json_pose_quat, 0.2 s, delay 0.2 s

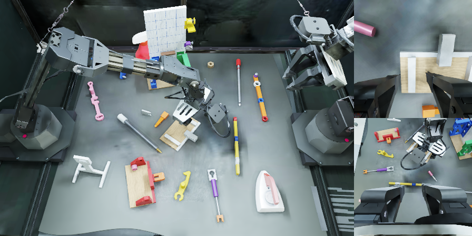R -4 -256 315, 0 60 -80, 100 0 -1, 26. L 71 -23 25, 0 1 -100, -82 58 1, 39. Camera -428 0 810, 54 2 -84, 2 -100 -1
{"right": {"position": [-0.004, -0.256, 0.315], "rotation": [0.224, -0.672, -0.671, -0.221], "gripper": 0.026}, "left": {"position": [0.071, -0.023, 0.025], "rotation": [0.001, -0.459, 0.888, 0.007], "gripper": 0.039}}

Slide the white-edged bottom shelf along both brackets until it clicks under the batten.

{"left": {"position": [0.071, -0.022, 0.022], "rotation": [0.003, -0.458, 0.889, 0.009], "gripper": 0.035}}
